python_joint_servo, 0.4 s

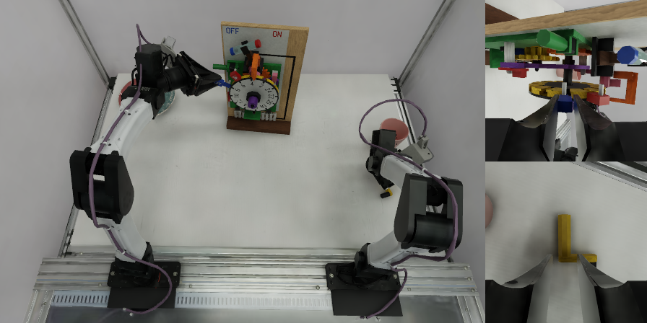R joints -8 90 44 -20 38 52, 292 -430 46, 23 -65 -72, -94 -34 1, 31. L joints -8 103 88 -7 38 -59, 475 111 292, 63 -72 -29, -3 -40 91, 18. Camera -169 18 962, 49 2 -87, 1 -100 -1
right.servo_j([-0.146, 1.572, 0.769, -0.342, 0.664, 0.916])
right.gripper.move(0.031)
left.servo_j([-0.139, 1.800, 1.544, -0.122, 0.665, -1.037])
left.gripper.move(0.018)

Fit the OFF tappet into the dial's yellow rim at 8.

right.servo_j([-0.146, 1.572, 0.769, -0.342, 0.661, 0.916])
right.gripper.move(0.032)
left.servo_j([-0.141, 1.789, 1.541, -0.113, 0.663, -1.043])
left.gripper.move(0.000)
